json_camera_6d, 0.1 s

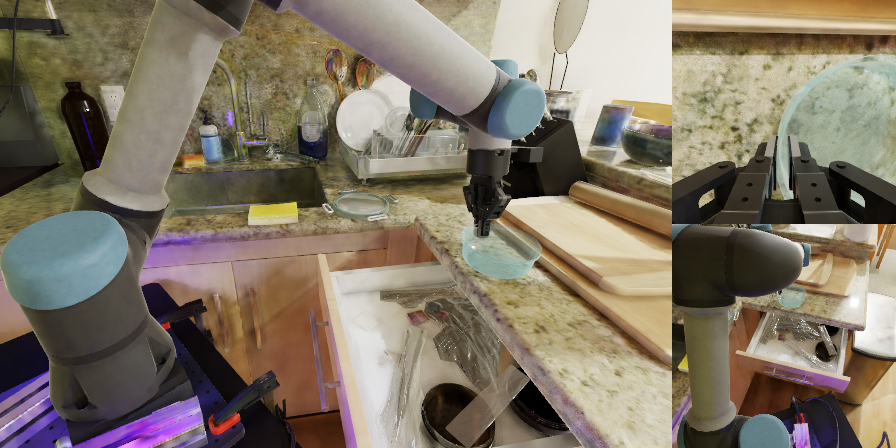R 293 7 669, 3 96 26, 15 26 -95, 7. Camera 513, 0 -89 -46
{"arm": {"position": [0.293, 0.007, 0.669], "rotation": [0.988, -0.065, 0.138, 0.151, 0.256, -0.955], "gripper": 0.007}}

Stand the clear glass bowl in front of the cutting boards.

{"arm": {"position": [0.292, 0.007, 0.669], "rotation": [0.988, -0.065, 0.139, 0.151, 0.255, -0.955], "gripper": 0.005}}
